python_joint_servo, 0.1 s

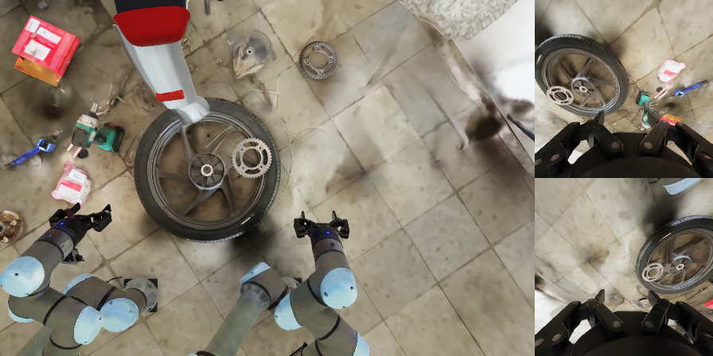R joints 45 -127 111 -96 -72 -40, 374 -368 420, 47 -1 -88, 1 100 0, 88. L joints 63 -125 115 -108 -81 -20, 395 305 393, 47 -5 -88, 7 100 -2, 88. Camera 449 -196 1374, 3 -2 -100, 0 -100 2
right.servo_j([0.791, -2.209, 1.930, -1.674, -1.248, -0.691])
right.gripper.move(0.088)
left.servo_j([1.108, -2.182, 2.015, -1.886, -1.415, -0.341])
left.gripper.move(0.088)

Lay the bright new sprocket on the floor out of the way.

left.servo_j([0.992, -2.087, 2.056, -2.020, -1.407, -0.370])
left.gripper.move(0.083)
